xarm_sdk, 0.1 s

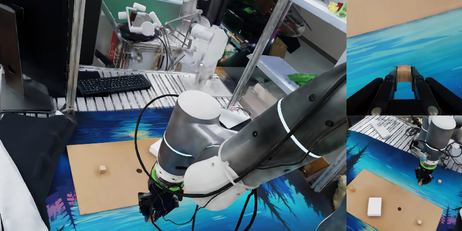R 377 142 43, 0 0 -100, -20 -98 0, 19. Camera -45 476 812, 68 -45 -58, -34 -89 29
arm.set_servo_cartesian([377.0, 141.7, 42.8, 179.8, 0.0, -11.8])
arm.set_gripper_position(174)

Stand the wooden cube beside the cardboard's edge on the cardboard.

arm.set_servo_cartesian([429.2, 138.4, 42.4, 179.8, 0.0, -8.7])
arm.set_gripper_position(1)
